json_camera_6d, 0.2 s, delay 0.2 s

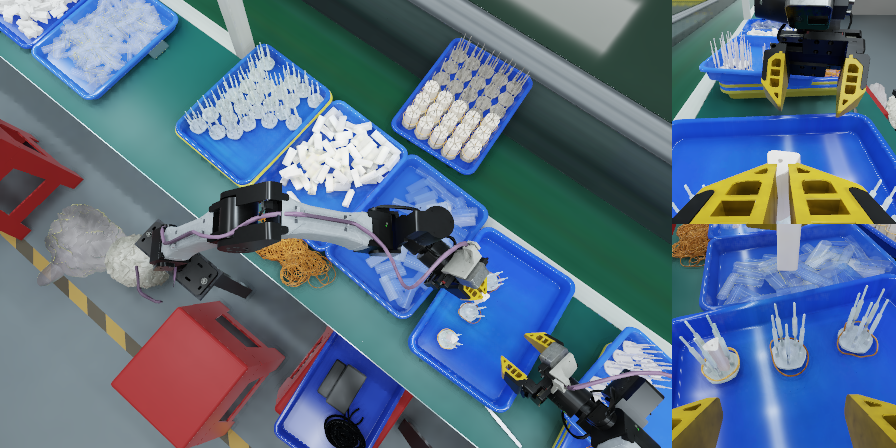R 352 244 789, -57 -56 60, 78 -61 18, 62. L 272 131 777, 75 66 2, -64 73 -23, 5. Camera 947, 0 -26 -96
{"right": {"position": [0.352, 0.244, 0.789], "rotation": [-0.265, -0.565, -0.781, 0.776, -0.606, 0.175], "gripper": 0.062}, "left": {"position": [0.272, 0.131, 0.777], "rotation": [0.165, -0.163, -0.973, -0.639, 0.733, -0.232], "gripper": 0.005}}

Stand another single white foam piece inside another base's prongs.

{"right": {"position": [0.352, 0.244, 0.789], "rotation": [-0.265, -0.565, -0.781, 0.776, -0.606, 0.176], "gripper": 0.062}, "left": {"position": [0.285, 0.147, 0.782], "rotation": [0.128, -0.172, -0.977, -0.661, 0.720, -0.213], "gripper": 0.004}}
